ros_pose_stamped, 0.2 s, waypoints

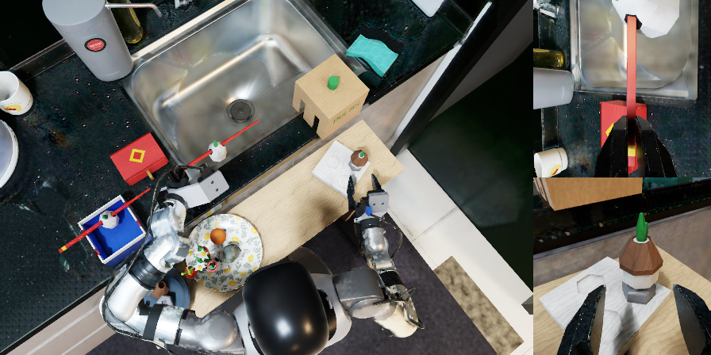R 253 -301 -29, 97 -24 -7, -24 -97 0, 52. L 356 118 143, 74 -26 -62, -66 -18 -72, 6. Camera 4 45 1070, 29 -10 -95, -33 -95 0
right_pose: {position: {x: 0.2529, y: -0.3007, z: -0.0293}, orientation: {x: 0.726, y: -0.090, z: 0.677, w: 0.082}}
right_gripper: {position: 0.0523}
left_pose: {position: {x: 0.3562, y: 0.1182, z: 0.1428}, orientation: {x: -0.658, y: 0.613, z: -0.400, w: 0.178}}
left_gripper: {position: 0.0058}

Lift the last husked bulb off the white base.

right_pose: {position: {x: 0.2497, y: -0.3036, z: -0.0322}, orientation: {x: 0.731, y: -0.091, z: 0.671, w: 0.086}}
right_gripper: {position: 0.0528}
left_pose: {position: {x: 0.3596, y: 0.1252, z: 0.1503}, orientation: {x: -0.635, y: 0.607, z: -0.428, w: 0.215}}
left_gripper: {position: 0.0000}
